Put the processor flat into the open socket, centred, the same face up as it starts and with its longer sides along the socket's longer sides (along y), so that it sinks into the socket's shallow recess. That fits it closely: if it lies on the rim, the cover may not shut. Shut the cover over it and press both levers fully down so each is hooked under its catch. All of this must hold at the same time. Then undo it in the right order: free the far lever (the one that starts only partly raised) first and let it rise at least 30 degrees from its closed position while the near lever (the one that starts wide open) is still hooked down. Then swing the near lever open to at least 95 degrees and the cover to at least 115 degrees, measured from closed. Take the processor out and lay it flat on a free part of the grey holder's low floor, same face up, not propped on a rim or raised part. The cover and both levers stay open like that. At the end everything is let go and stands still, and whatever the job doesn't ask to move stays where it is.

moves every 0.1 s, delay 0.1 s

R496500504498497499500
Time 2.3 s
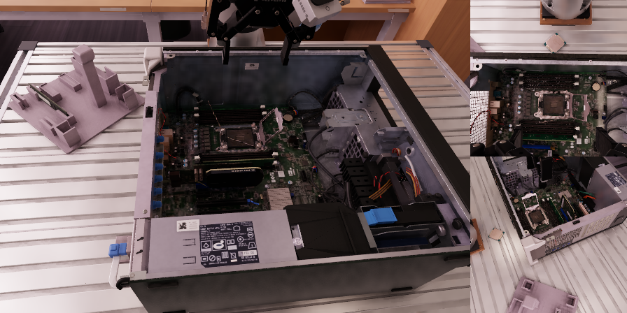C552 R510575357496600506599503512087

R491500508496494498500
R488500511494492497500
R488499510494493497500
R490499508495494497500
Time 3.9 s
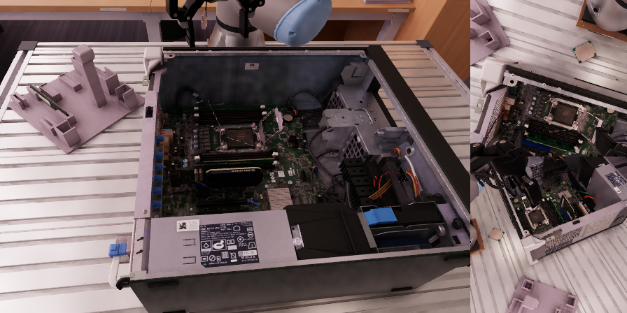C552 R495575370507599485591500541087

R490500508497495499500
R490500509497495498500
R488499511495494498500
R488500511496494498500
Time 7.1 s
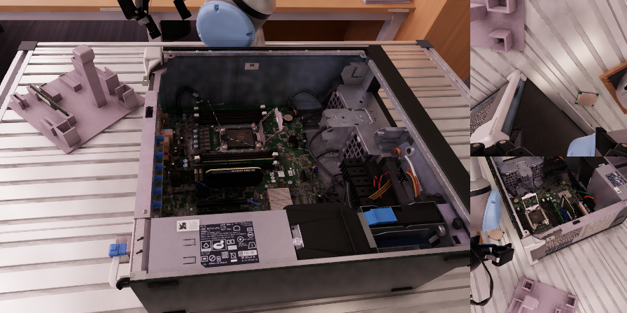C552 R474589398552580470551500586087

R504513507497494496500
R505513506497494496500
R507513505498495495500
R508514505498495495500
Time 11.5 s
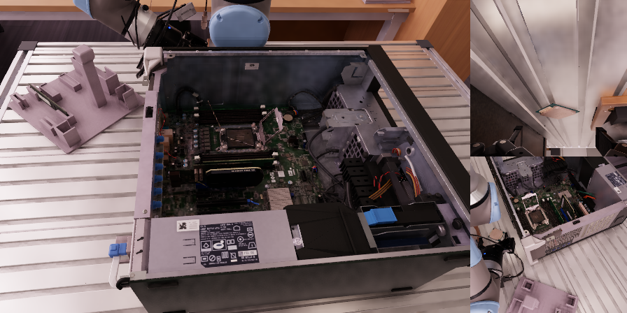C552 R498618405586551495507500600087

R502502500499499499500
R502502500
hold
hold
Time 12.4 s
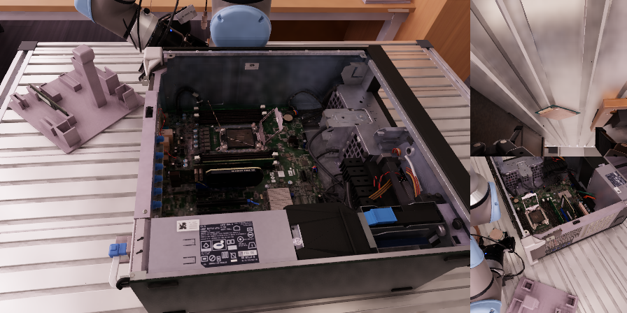C552 R500620405586550495506500600067

R505504500500500500492
R505503500
R504503500
R506503499
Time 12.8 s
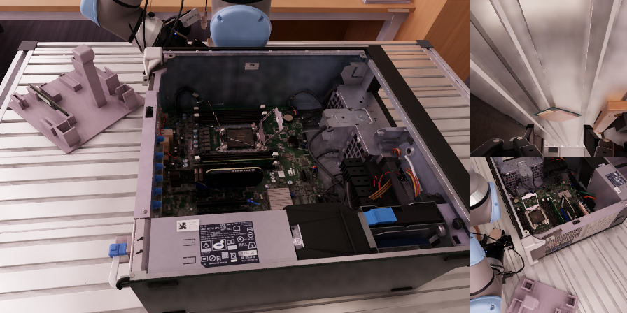C552 R502621405587550495506500600063

R505503499
R505503499
R503503500
R503502500
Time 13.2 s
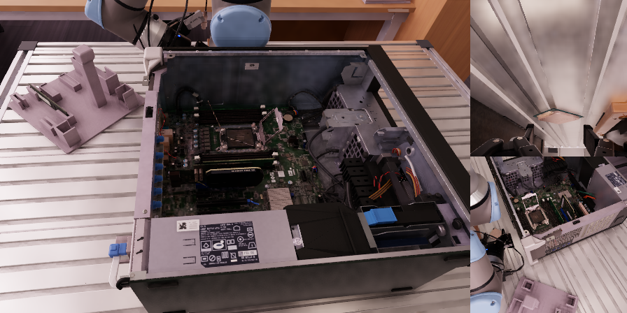C552 R503622405586550495506500600063

R503502500
R503502500
R502502500
R502502500
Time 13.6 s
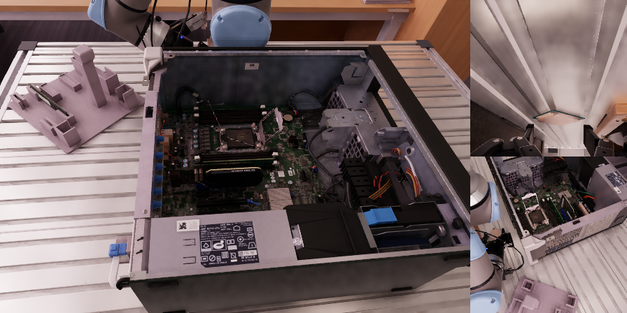C552 R504623405586550495506500600063

R502502500
R502502500
R502502500
R502502499
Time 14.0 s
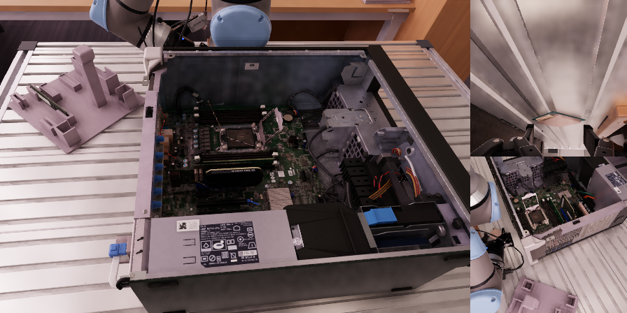C552 R505623405586550495506500600063

R502502499
R502502500
R502502500
hold
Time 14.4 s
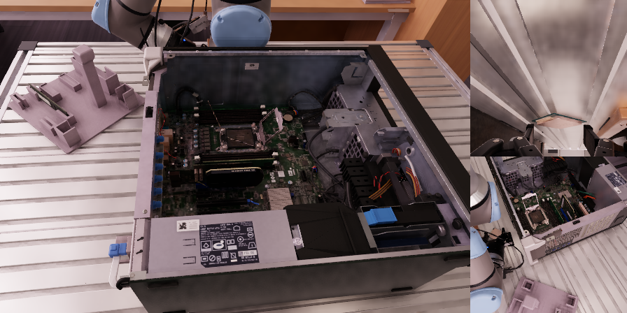C552 R506624405586550495506500600063

hold
R500501500
R500502500
R500502500
hold
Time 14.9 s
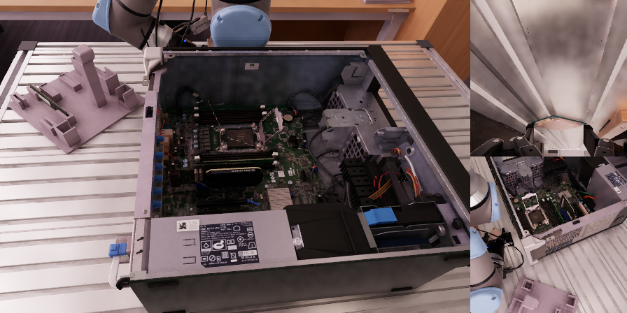C552 R506625405586550495506500600063

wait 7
R500501500
R501501500
hold
hold
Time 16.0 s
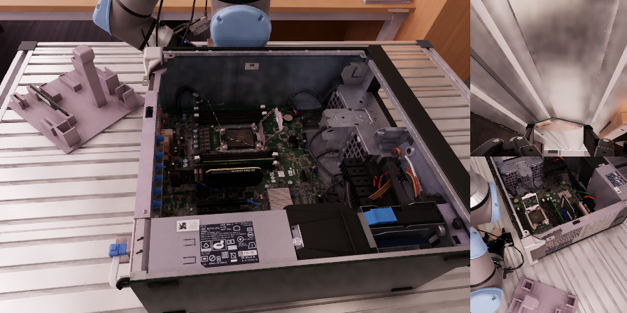C552 R506625404587550495506500600063

hold
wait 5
R500500500500500500460
R500500500500500500460
R500500500500500500460
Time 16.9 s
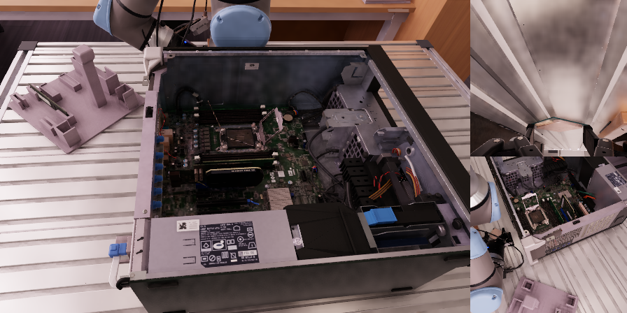C552 R506625404587549495506500600051

R499501500500500501460
R499501500500500501460
R499501500500500501460
hold
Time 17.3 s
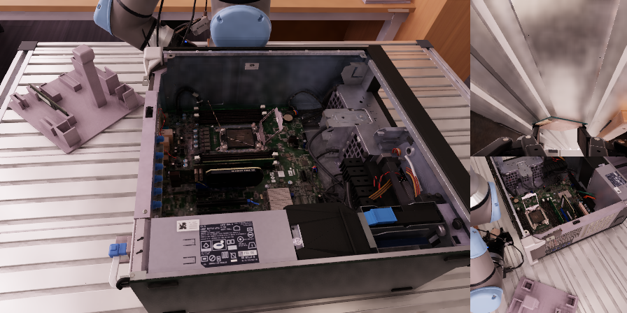C552 R506625404587550495506500600049

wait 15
R496497500
R493494500
R488492501
R487492501500501500460
R485493501500501500466
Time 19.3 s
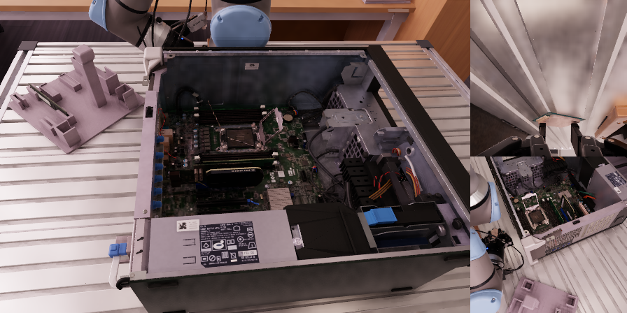C552 R503622405586550495506500600027

R488495500500501500473
R488496500500503500480
R487496500500505499495
R484496500500506499500
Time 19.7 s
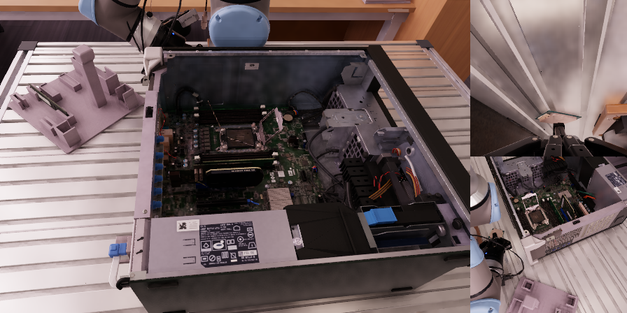C552 R497620405586550491511500599000

R484496500500506500500
R490497500500504500500
R490498500500506500500
R488499500500508500500
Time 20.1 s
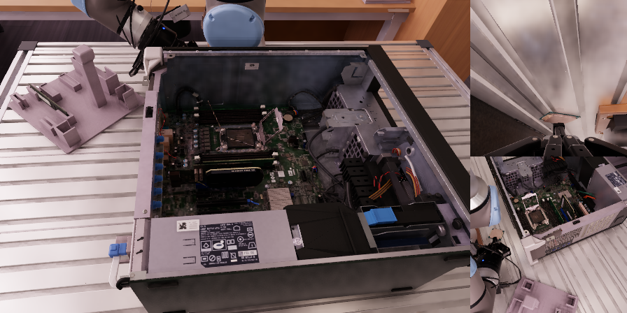C552 R494620405585550486516500599000

R483498500500511500500
R483498500500510499500
R487498500500507499500
R488500500500507499500
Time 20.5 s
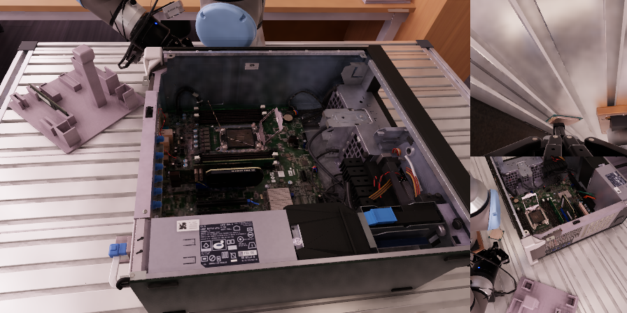C552 R488619405583550476528500596000

R487500501500508500500
R484500501500510500500
R484500501500510500500
R487500500500508499500
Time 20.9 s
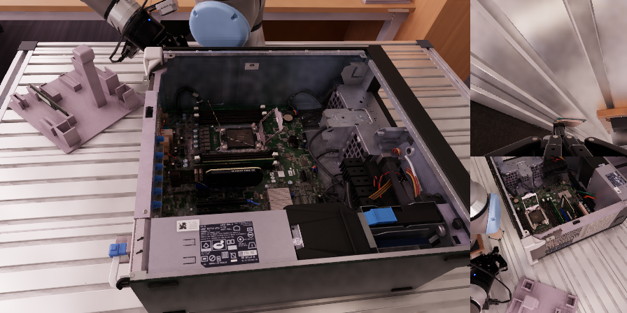C552 R482619405579551466539500592000

R487500501500508499500
R486500501499508499500
R484501501499509500500
R484501501500508499500
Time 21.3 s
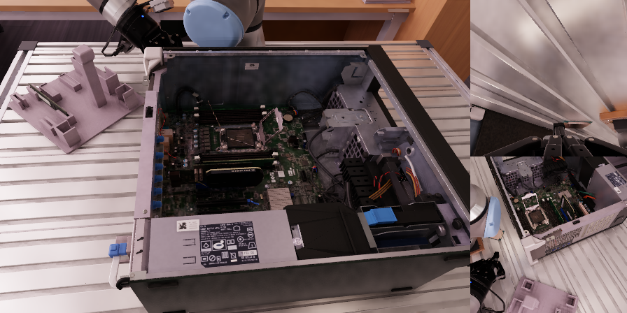C552 R477619405576550459547500588000

R484501501500508499500
R485501502500508499500
R487501501499507500500
R488502501500506500500
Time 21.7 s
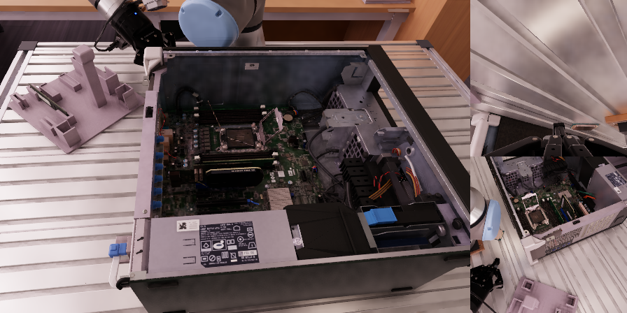C552 R471619406571550451556500583000

R488502501500506500500
R490502501500506499500
R491501501500505500500
R492501501500504500500
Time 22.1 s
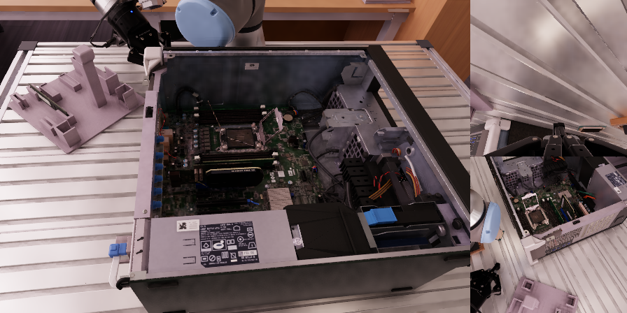C552 R468620406568550447561500579000

R494501500
R494502500500503500500
R495503500
R495503501499503499500
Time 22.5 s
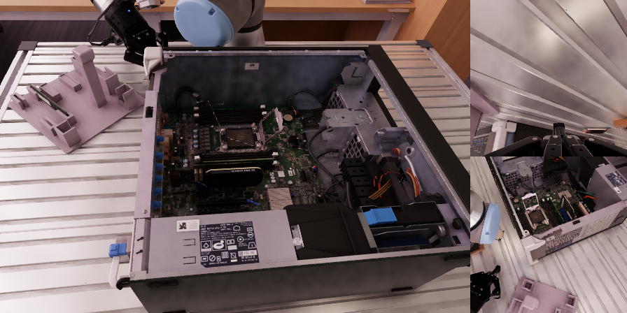C552 R465620406566551445564500577000

R496503501
R497502500
R497503500
R498503499
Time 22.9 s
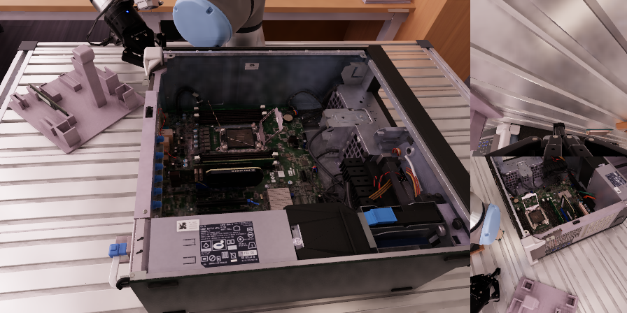C552 R464621407565550443565500576000

R499504500
R499503499
R499503500
R499503500
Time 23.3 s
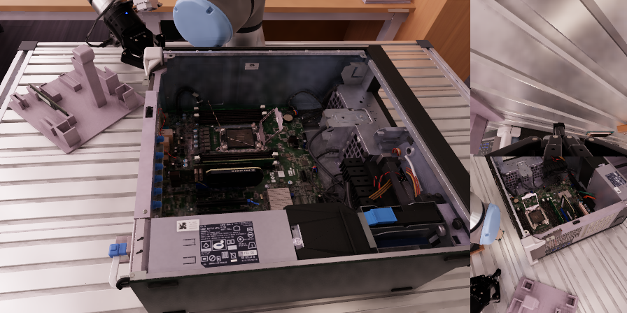C552 R464622407565550443565500576000

R500504500
R499504500
R499503500
R499503500500501500500
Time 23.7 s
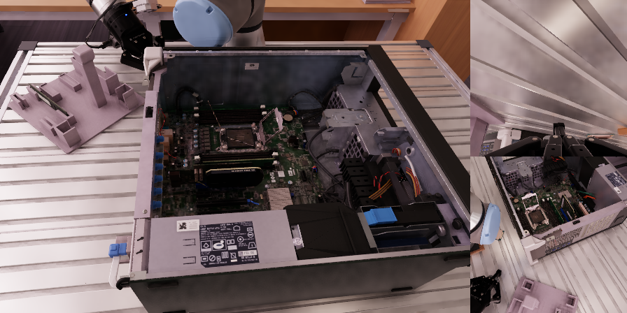C552 R463623407565550443565500576000

R500503499
R500503499
R501503499
R501503499
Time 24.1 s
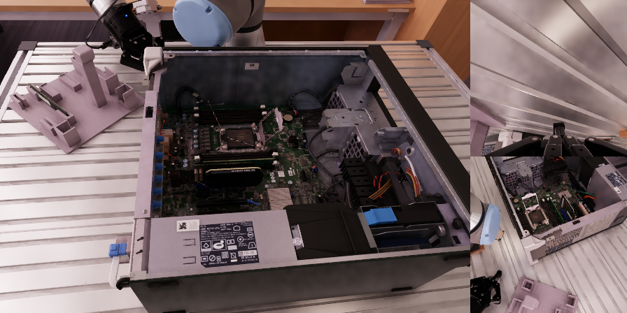C552 R463624407565551443566500575000

R501502500
hold
hold
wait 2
R505497499500499499540
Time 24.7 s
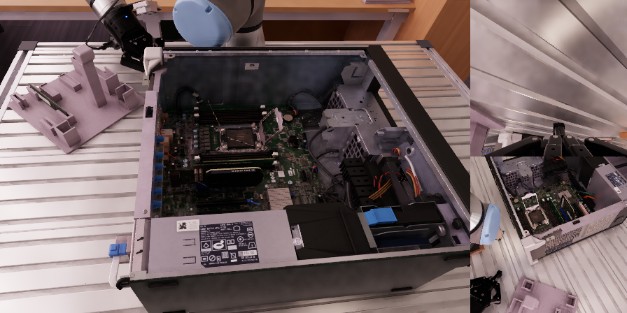C552 R463624407565550443566500575001

R509492498500498499540
R512489498500498500540
R512490498500496501540
R514493498500495501535
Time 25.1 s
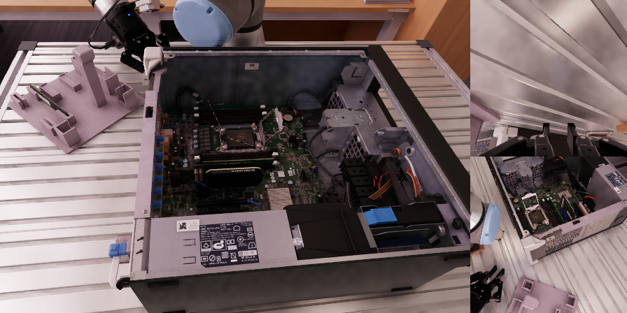C552 R467621406567550445563500577043

R510496499500495500523
R511497499500495500511
R513498499500493500500
R517499499500491501500
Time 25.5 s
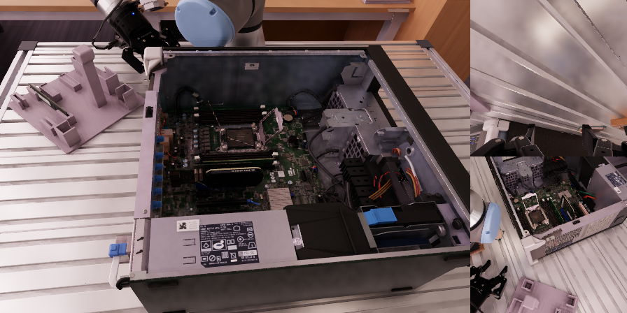C552 R471620406571549449558500581061

R517499499500491501500
R514499499500492501500
R514499499501492500500
R515499499501492500500
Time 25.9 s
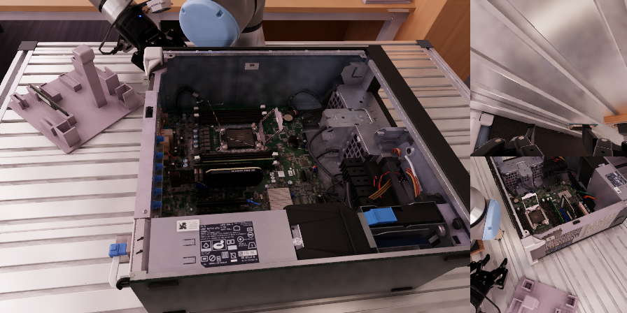C552 R477620405575550457550500587061

R517500500500491500500
R517500500500491501500
R514500500500492501500
R514500499500493501500
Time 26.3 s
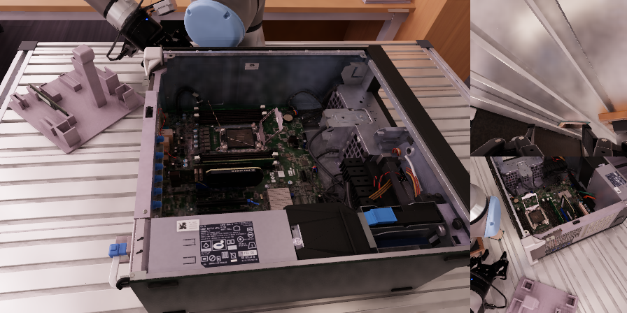C552 R484620405580550466539500592061

R514501500500492500500
R516502500500491500500
R516502501500491501500
R515502500500492501500
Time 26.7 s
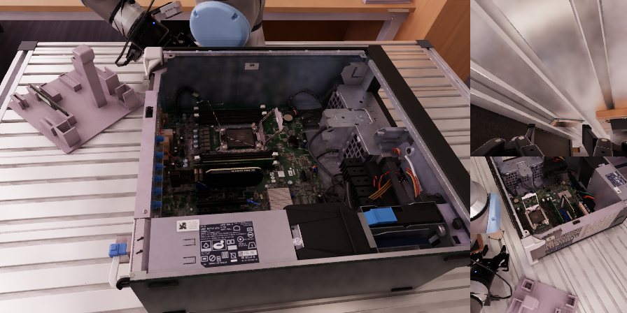C552 R489620405583550474529500596061

R514502500500493501500
R512502500500494500500
R512502500500494500500
R511502500500495501500
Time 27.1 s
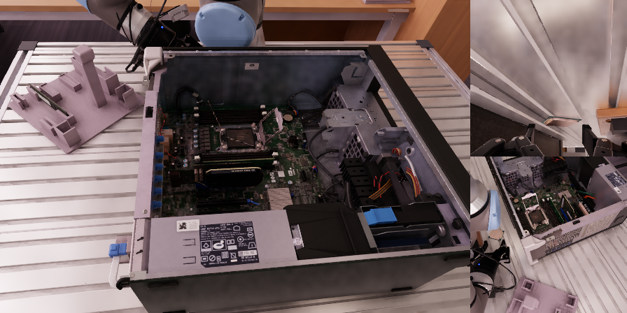C552 R493621405585549480523500597061

R511502500500495501500
R507502500500497501500
R506502500
R506503499500498500500
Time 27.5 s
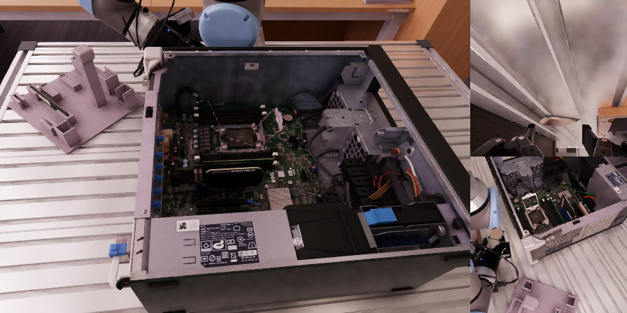C552 R497622405585550484518500598061

R507503499
R506503499
R506502499500499500500
R505502500
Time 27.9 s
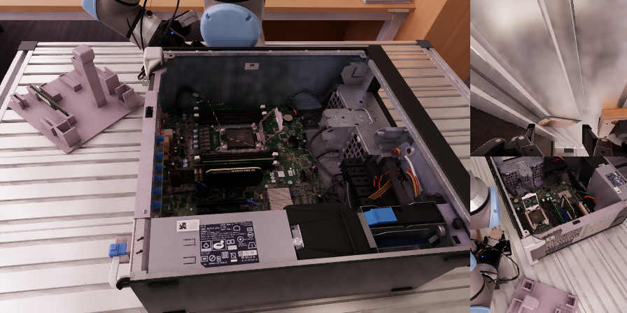C552 R499622405586550485517500599061

R504502500
R503501500
R502501499500499501500
R502501499
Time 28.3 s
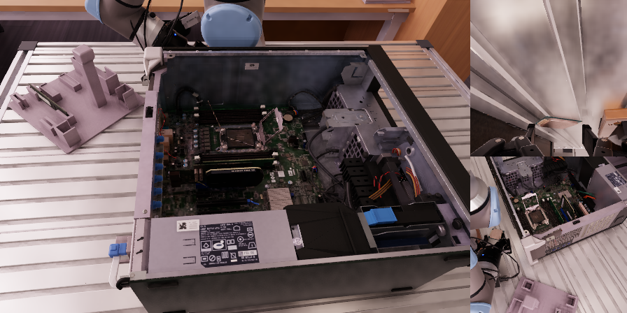C552 R500623405586549486516500599061

R503502499
R503502500
R502501500
R501501500
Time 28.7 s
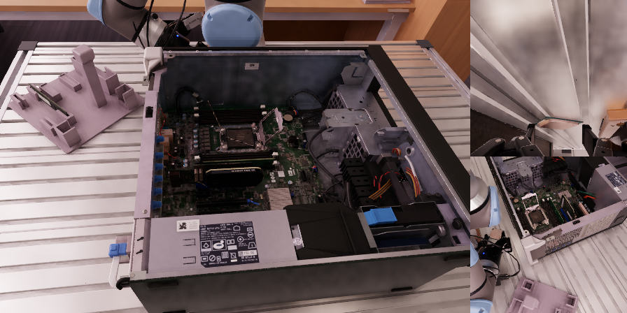C552 R502623405586550487515500599061

R501501499
R502502499
R503501499500499500500
R502501500
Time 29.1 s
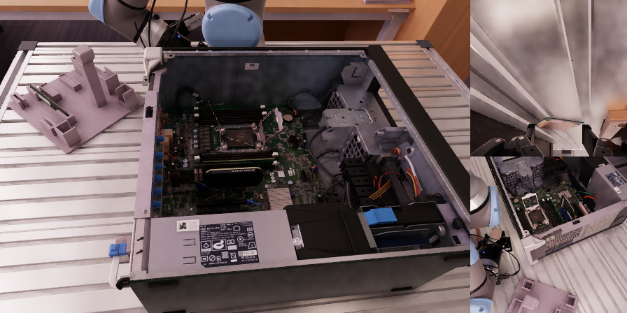C552 R502624405586550487515500599061

R502501500
R502501500
R502502500
R502502500
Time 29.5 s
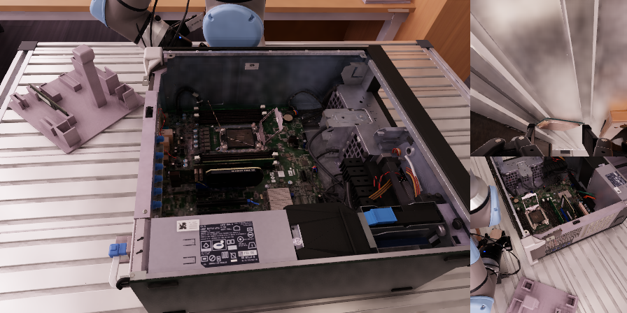C552 R503624405586550487514500599061

R501501500
hold
hold
hold
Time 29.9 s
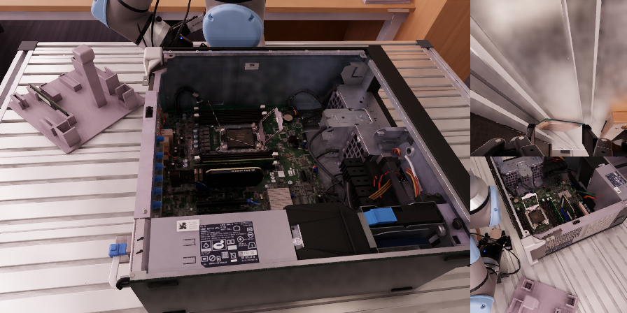C552 R503624405586550487514500599061

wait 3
R501502499
R502503498
R501503496
R501501495
R498500495
R497500496
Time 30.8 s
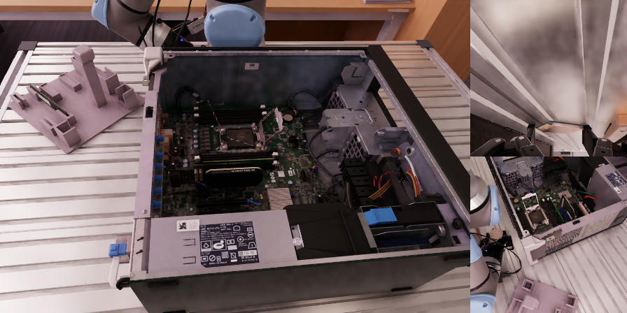C552 R503625403585550488514500599061

R497500498
R498500498
R498500498
R498500497
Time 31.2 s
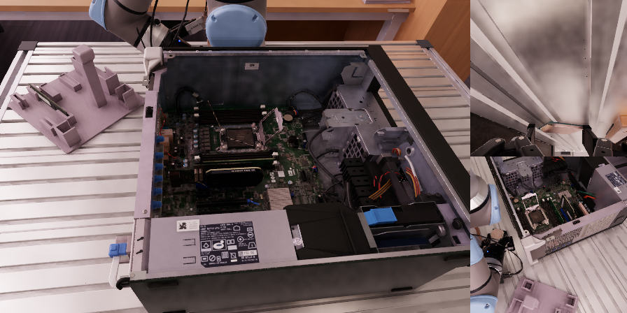C552 R502625402585550488514500599061

R498500497
R498500497
R498500497
hold
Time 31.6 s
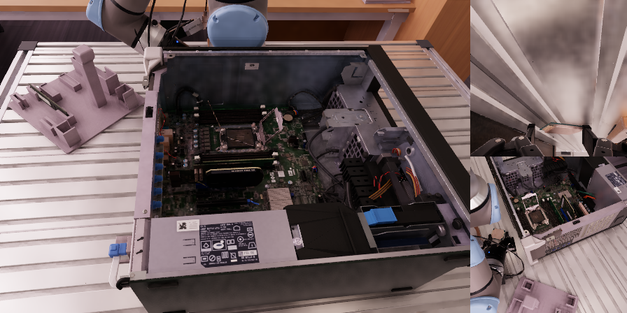C552 R501625401585550488514500599061

R499500498
hold
R499500498
R500500500
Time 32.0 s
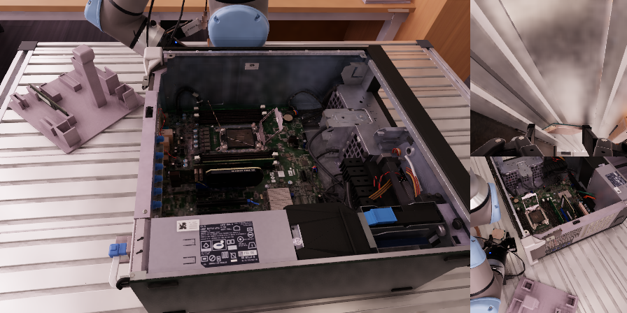C552 R501625401585550488514500599061

R501500501
R502500503
R502500502
R501500502
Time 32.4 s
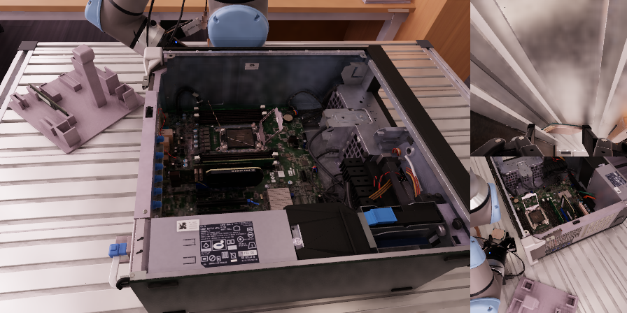C552 R501625402586550487514500599061

R501500502
R501500503
R501500503
hold
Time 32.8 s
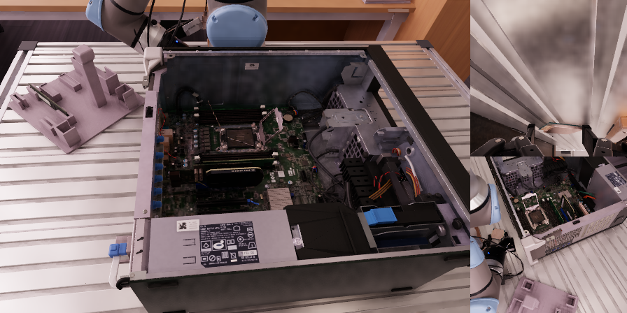C552 R501625402586550487514500599061

hold
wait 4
R501500501
R503500501
R504500501
